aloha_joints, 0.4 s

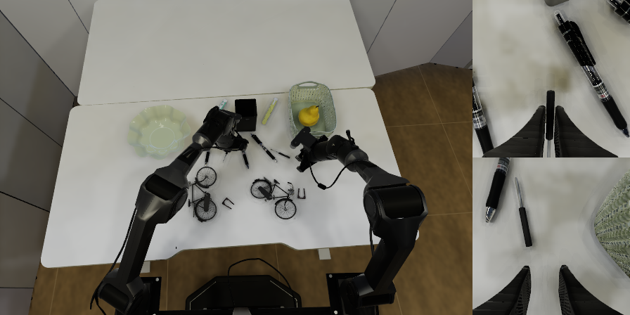R joints 5 117 -68 32 28 -71, 429 -204 44, 33 30 -89, 77 -64 7, 21. L joints -30 143 -125 0 70 -10, 459 47 42, 10 -8 -99, -34 -94 4, 5. Camera 3 14 960, 42 0 -91, -1 -100 -1
[-0.525, 2.487, -2.188, 0.007, 1.215, -0.176, 0.05, 0.086, 2.046, -1.190, 0.553, 0.492, -1.241, 0.21]

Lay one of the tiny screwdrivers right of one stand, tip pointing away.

[-0.526, 2.460, -2.194, 0.005, 1.217, -0.176, 0.00, 0.086, 2.046, -1.190, 0.553, 0.492, -1.241, 0.21]
